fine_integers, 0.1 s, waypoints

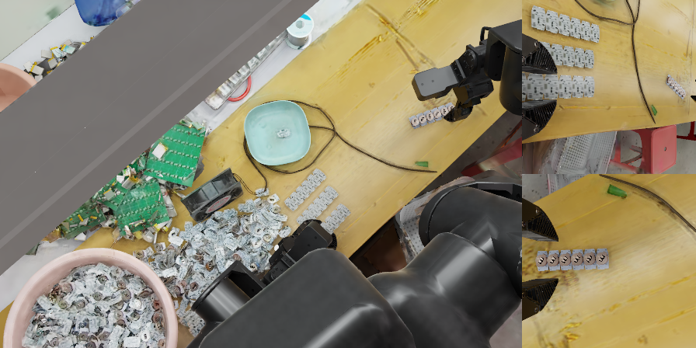R 159 -595 58, 0 1 -100, 90 -43 0, 43. L 144 -200 47, 4 -71 -71, -100 -6 0, 29. Camera 119 -2 1168, 18 -17 -97, -68 -73 0
15881,-59463,5774,-26497,-16821,-92,4336,14416,-19991,4711,18145,-17115,7503,2948

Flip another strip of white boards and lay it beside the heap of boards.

15722,-59882,1826,-26178,-17237,-52,3734,14567,-20148,2292,18150,-17124,7521,2302
